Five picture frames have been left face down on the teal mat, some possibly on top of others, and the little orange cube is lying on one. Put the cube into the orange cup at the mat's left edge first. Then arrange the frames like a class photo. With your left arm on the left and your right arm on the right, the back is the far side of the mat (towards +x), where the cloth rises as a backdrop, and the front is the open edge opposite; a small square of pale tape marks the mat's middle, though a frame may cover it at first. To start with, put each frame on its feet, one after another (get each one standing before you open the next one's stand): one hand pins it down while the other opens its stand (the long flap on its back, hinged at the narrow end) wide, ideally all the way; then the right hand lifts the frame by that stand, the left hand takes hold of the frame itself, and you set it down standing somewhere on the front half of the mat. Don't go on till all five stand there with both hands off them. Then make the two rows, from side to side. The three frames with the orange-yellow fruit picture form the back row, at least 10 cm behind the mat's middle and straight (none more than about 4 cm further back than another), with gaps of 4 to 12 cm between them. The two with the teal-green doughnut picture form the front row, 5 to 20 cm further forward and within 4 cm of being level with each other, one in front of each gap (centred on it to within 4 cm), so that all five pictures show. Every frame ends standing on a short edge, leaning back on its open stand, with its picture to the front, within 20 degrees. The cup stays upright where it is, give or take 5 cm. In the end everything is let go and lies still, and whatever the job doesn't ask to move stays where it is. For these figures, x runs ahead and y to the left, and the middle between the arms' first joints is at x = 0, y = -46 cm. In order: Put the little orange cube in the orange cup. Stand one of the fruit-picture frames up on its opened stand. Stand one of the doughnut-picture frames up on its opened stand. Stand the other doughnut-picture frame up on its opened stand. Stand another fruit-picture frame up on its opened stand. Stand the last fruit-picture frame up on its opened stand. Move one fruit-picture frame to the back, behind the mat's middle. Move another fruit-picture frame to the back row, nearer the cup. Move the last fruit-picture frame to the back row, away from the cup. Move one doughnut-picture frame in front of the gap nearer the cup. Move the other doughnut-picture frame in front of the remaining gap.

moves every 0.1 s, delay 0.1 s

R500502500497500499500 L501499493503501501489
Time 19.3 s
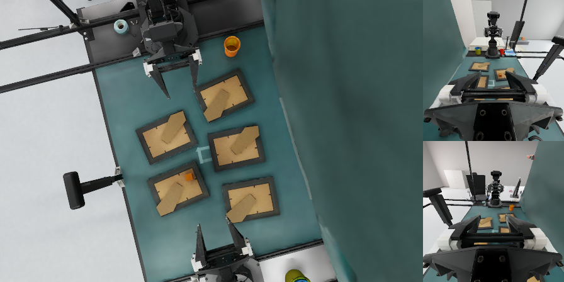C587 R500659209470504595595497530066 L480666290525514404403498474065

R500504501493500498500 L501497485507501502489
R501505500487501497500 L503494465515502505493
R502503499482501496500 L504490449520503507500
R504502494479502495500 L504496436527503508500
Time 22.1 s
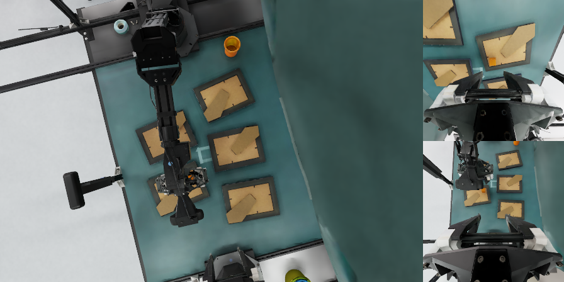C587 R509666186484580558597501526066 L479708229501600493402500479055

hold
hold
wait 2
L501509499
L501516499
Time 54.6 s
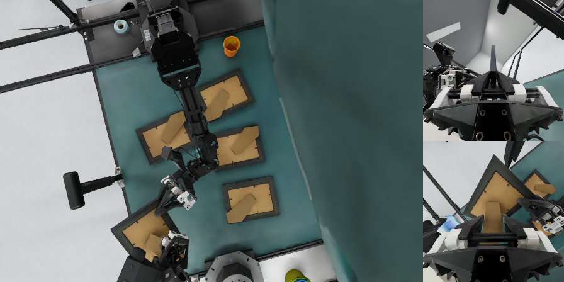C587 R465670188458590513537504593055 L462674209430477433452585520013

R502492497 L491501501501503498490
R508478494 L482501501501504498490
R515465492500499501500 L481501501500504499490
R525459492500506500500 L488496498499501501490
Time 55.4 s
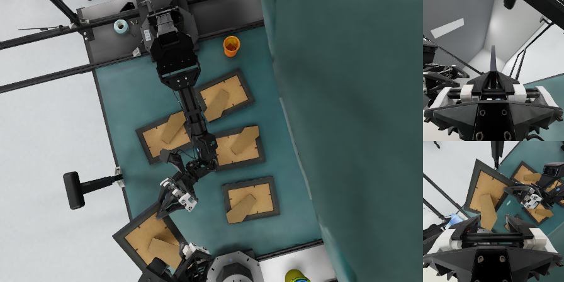C587 R478656187463591519553504585065 L462672206435473429446583517013

R537492502499521497500 L516474465502476524490
R539499509499521497500 L519480466505476528490
R539504512499520498500 L521484469507476530490
R539510514498518498500 L520494474510478531490
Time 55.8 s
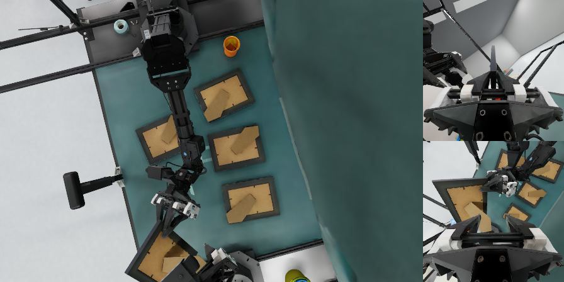C587 R492653190472592527573502568065 L468667194467463413422563503013

R539515514498517498500 L518501478512480531490
R538519513497515498500 L511509483513483532490
R538521512497513498500 L504515487514486532490
R538523510496512498500 L494520491514489533490
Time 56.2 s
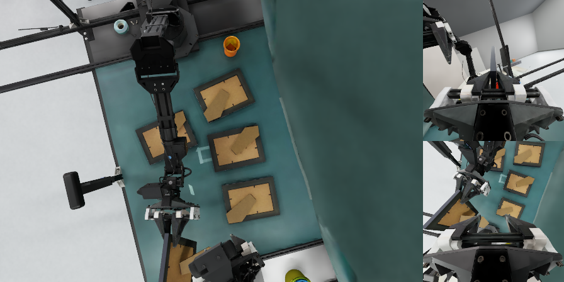C587 R506656196481593532587500550065 L474672187504474404405528488013

R537524508496512499500 L487524494515492533490
R537523505496512499500 L476525497515495532490
R537523503497512500500 L470526499515497532490
R533521500497510500500 L469519500511499526490
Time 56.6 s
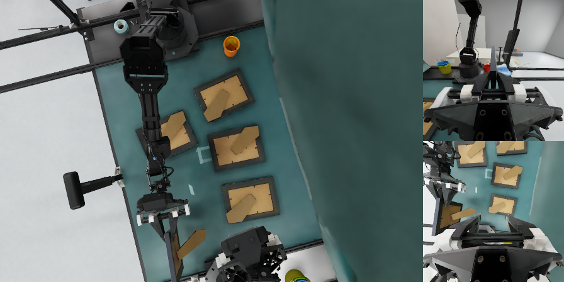C587 R521663200488594533594499535065 L469687185521501402403490479013

R529520498497509501500 L470512501508501521490
R517515497497505501500 L480507500504501512490
R507511497497502501500 L489505499501501507490
R498507497 L496505498
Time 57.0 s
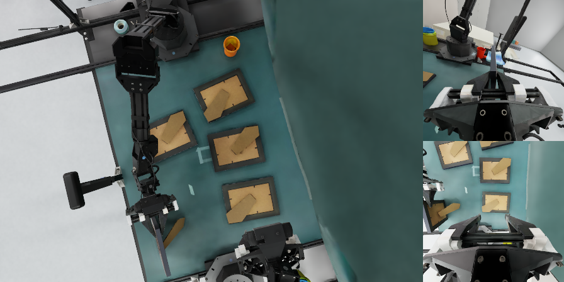C587 R532667200493594533597499524065 L460695186520517404408468475013

R496506497 L498509498
R496506497 L498509498500501497490
R496505498 L498508498500501497490
R496505498 L499508498501501497490
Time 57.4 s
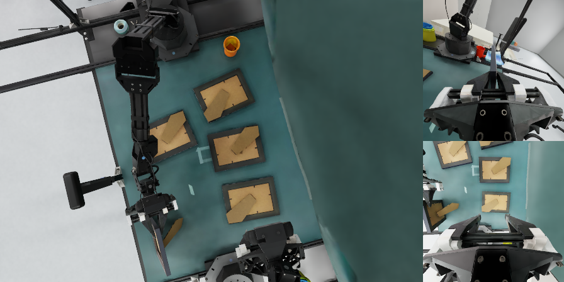C587 R532668200493594533597499524065 L459696186520517403410465475013

R496504498 L499507498501502497490
R497502498 L499507498501502497490
R498501498 L499507498501502497490
L500506499
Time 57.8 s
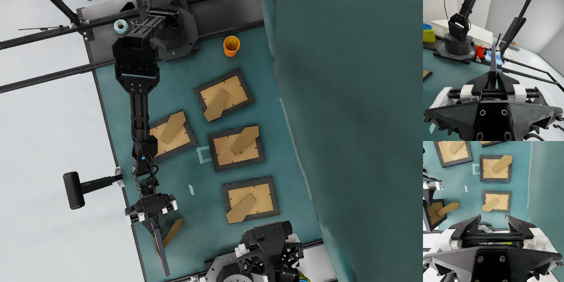C587 R532669200492595531597500525065 L459696186519517403409466476013

L501506500
L500505500
L500506500
L500505500
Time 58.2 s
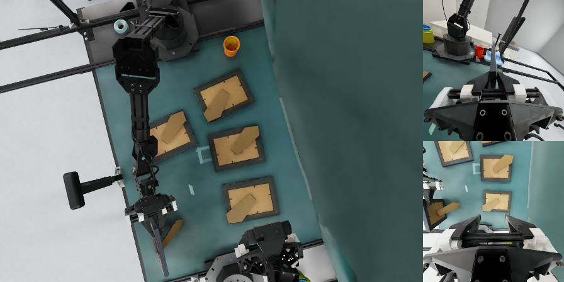C587 R531669200492595531597500525065 L459696186518516403408467477013

L500505500
L500504501
L500505501
L501504501
L500505501
L500504501
L500503501
L501504501
L500503501
L500504501
L500503500
L500504500
L500503501
R499498509499502500500 L500504501501500500540
R498497518498504501500 L501503502500499500540
R493495540496509502500 L499498506499499499531
R489493557495513502500 L499487509497499500511
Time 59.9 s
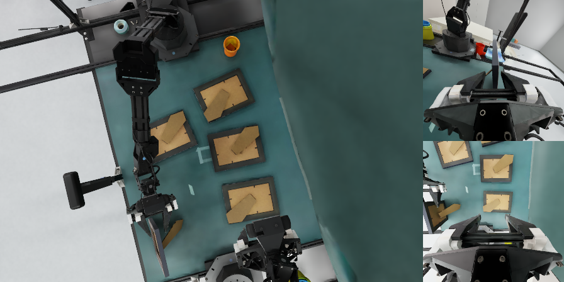C587 R530669203491595529598502521065 L459701186518519404408468476046

R480497569495514502500 L494481526
R475502573495515501500 L488473540496500500500
R468509572495515500500 L481473553497501499460
R462513570496515499500 L479482561498502500460
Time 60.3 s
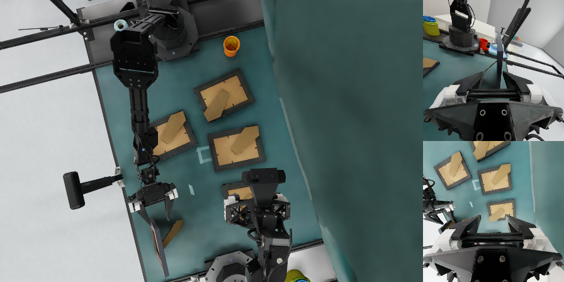C587 R523670226493597522600507502065 L458704197520522404408470474045

R456518564497514499500 L478496567501503499470
R453521560498514498500 L480504570502503498489
R449525554499514498500 L478508571503503498500
R446527549500513497500 L476508571503503497500
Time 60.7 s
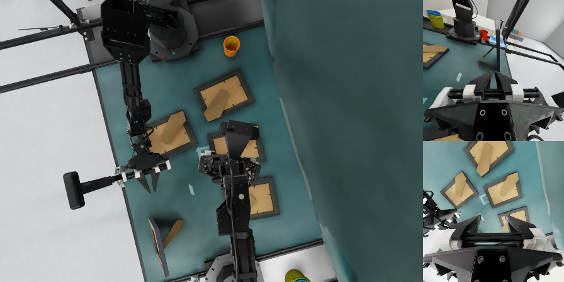C587 R507680248497599516598506483065 L451708220517528406407474475007

R443530542501513497500 L472509571503503496500
R442532537502513497500 L470509571503503495500
R441534531503512498500 L468508571503503492500
R440535526503512498500 L468508572503503490500
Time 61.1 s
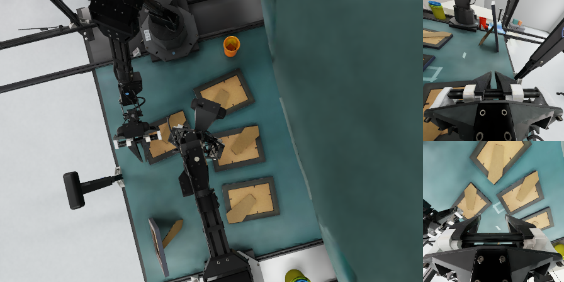C587 R487695261502599513594502466065 L441715246515534407404481477007

R444533520504511498500 L475505568503502489500
R447530515505510497500 L483504564503502488500
R461520510505507498500 L494500545501501491500
R471511507504505499500 L500498529500500494500
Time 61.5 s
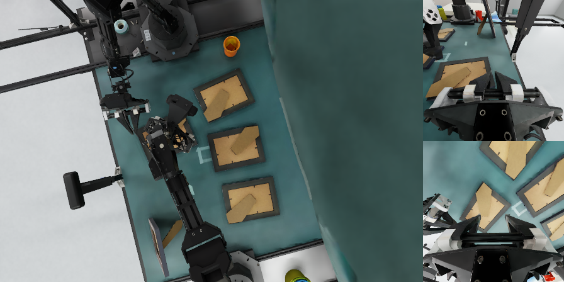C587 R467711266507599512589499453065 L431719269516537409402497481007

R486497507504504500500 L503496513499498497500
R496489507504502500500 L502495506
R501485506504501500500 L501495502
R501485506504501500500 L500495501
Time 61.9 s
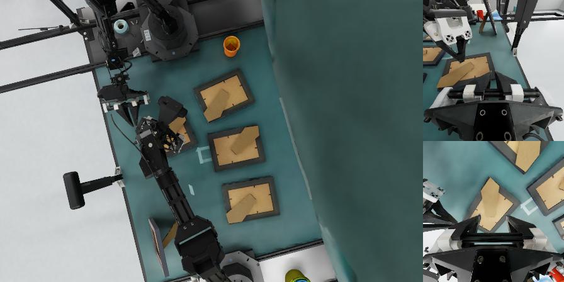C587 R462716267508599512587499451065 L432719274519538409402502480007

R502485506504501500500 L500495501
R501485505504501500500 L500495501
R501487503503501501500 L500496500
R500488503 L500498500
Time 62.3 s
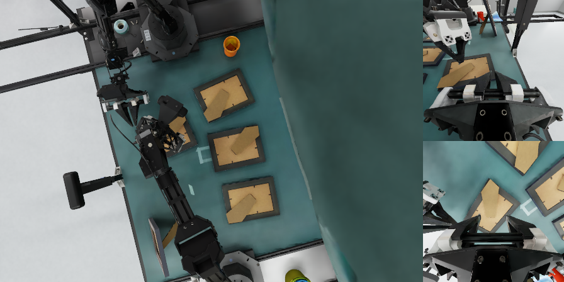C587 R462716268509599513587499450065 L432718274519537409402501480007

R500488502
R500490502
R500493501
R500498501
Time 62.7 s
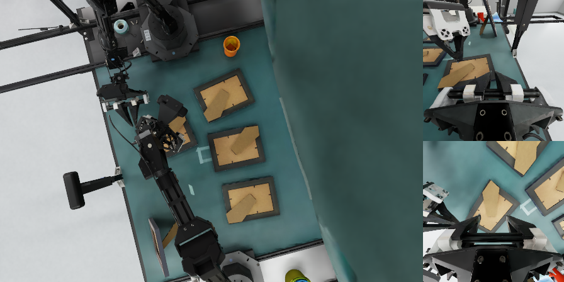C587 R462713268508599515587500450065 L432718274519536409402501480007

R501499500
hold
hold
hold
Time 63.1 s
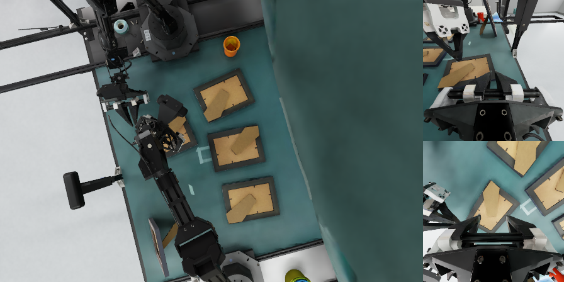C587 R462712268508599515587501450065 L432718274519536409402501480007

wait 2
R498509501 L501506495
R497517503499500499500 L502513490
R497531505 L505521485
R499547505 L505522479
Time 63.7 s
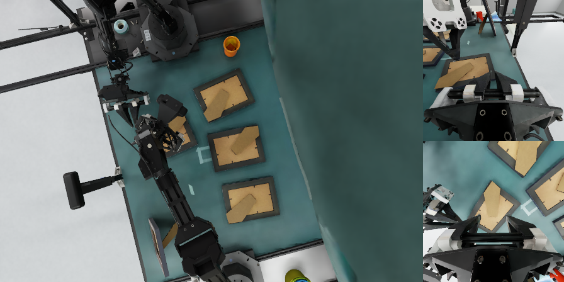C587 R461713269507598516587502450065 L432721273518536409402501481007

R500548504 L503521484
R502546500497500498500 L502519489
R503539497496500498500 L500515494
R504534497496500498500 L500512496
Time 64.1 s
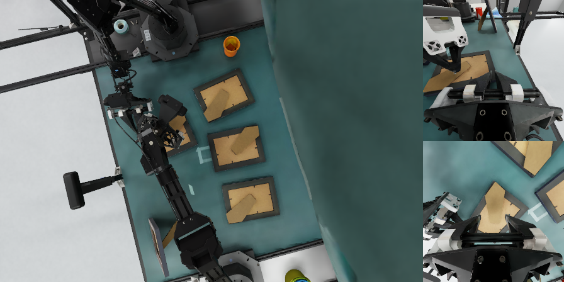C587 R460723271507598517587503450065 L433727269518536409402501481007

R504530496496500498500 L501510497
R504527496497500498500 L501508497
R503526495497500498500 L501506497
R504525495497500498500 L502507498
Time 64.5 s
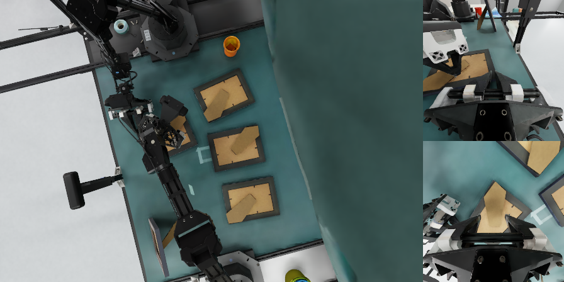C587 R460727271507598517587502450065 L432729268518535408402501481007

R503522495497500498500 L501506499
R503520495497500498500 L502506499
R504519495497500498500 L502507499
R503519495496500498500 L502506499
